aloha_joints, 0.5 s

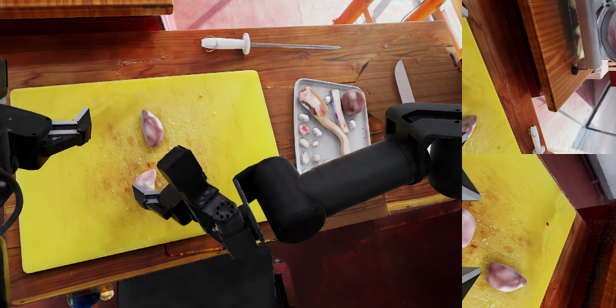R joints 120 -167 -67 -109 -84 5 -61, 270 173 91, 52 54 -66, 70 -71 -2, 71. L joints 25 18 30 -152 15 70 -30, 356 323 218, 78 -23 -58, -27 -96 2, 107. Camera 142 185 705, 26 -25 -93, -6 -97 24
[0.440, 0.315, 0.527, -2.645, 0.265, 1.218, -0.521, 1.00, 2.101, -2.918, -1.172, -1.906, -1.459, 0.088, -1.064, 0.67]

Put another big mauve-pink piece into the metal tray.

[0.440, 0.315, 0.527, -2.645, 0.265, 1.218, -0.521, 1.00, 2.075, -2.952, -1.117, -1.908, -1.462, 0.057, -1.085, 0.67]
